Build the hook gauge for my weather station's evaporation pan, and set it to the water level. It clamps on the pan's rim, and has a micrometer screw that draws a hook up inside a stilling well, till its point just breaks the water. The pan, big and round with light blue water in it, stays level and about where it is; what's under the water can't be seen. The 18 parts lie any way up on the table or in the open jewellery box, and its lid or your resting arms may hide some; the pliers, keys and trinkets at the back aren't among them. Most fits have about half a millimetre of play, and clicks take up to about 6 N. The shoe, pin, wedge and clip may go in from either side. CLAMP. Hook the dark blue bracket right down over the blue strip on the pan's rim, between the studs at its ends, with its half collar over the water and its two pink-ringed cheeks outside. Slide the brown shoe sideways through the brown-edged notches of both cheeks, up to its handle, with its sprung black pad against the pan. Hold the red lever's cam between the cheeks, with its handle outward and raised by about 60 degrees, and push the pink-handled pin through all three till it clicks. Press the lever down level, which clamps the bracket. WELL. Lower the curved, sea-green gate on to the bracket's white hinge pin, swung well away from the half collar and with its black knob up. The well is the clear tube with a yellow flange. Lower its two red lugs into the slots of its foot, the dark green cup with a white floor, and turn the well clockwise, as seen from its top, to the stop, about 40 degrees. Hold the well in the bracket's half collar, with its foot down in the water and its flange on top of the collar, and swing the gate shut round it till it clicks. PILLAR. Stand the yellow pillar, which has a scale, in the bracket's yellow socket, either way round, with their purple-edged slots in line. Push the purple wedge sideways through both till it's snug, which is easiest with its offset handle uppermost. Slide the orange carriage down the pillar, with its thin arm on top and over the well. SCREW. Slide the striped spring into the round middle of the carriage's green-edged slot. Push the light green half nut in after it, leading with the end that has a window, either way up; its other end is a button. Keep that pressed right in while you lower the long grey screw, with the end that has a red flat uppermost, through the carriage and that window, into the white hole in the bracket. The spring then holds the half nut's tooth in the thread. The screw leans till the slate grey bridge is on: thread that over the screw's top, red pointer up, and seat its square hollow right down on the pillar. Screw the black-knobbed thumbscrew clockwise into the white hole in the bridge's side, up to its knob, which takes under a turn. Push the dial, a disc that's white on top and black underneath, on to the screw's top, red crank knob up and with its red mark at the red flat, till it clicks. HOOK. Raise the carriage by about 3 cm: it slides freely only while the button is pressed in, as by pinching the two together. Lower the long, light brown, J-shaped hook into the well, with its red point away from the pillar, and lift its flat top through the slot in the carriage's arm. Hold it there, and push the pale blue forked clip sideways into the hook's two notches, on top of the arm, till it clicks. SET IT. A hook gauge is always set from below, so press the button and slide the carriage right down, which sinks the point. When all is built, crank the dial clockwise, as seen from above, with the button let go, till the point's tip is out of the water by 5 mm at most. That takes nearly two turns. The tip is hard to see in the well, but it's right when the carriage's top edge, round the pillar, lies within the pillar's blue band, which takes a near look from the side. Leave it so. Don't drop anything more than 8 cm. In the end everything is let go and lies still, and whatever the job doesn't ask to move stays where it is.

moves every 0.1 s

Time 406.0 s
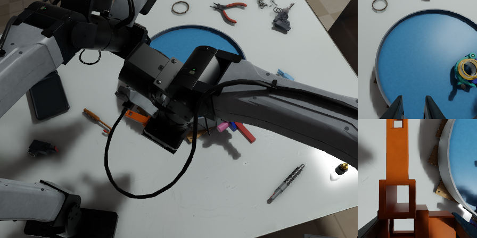C562 R484638323474594522548493588060 L472627369535575556583503444020

R534473510503502500490
R533474514504505502490
R535476517504507503490
R542476522504510503490
